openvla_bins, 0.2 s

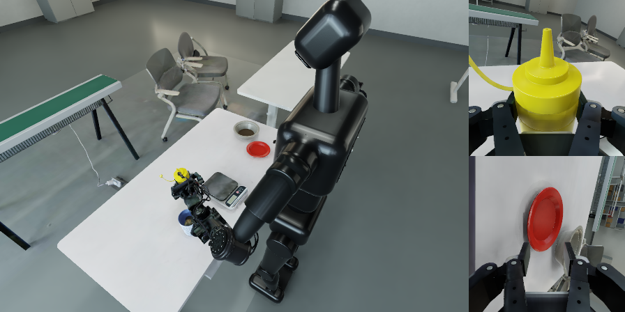R 237 -61 1383, -80 21 56, -52 -70 -49, 46. L -225 92 1090, -42 -45 79, 84 -52 15, 59. Camera 1010, 0 -71 -71

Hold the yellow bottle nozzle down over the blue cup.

128 128 128 128 128 128 133 128 134 138 110 114 152 54
